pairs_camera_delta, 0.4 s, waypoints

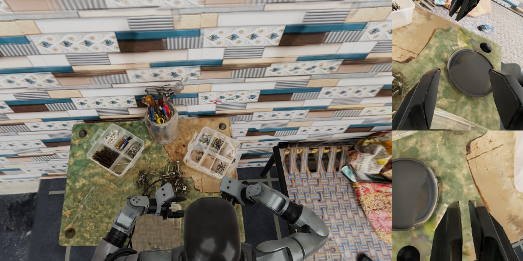R 95 226 1039, -60 21 77, 35 -80 49, 8. L -36 251 998, 90 12 42, 25 66 -71, 48. Camera 1095, 1 -45 -89

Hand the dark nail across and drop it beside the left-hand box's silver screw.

R: position x=+8 y=-27 z=+14 rotation rx=-1.9 ry=+8.9 rz=+8.7 grip=-1 | L: position x=-6 y=-19 z=-3 rotation rx=-4.0 ry=+5.9 rz=-7.8 grip=-1
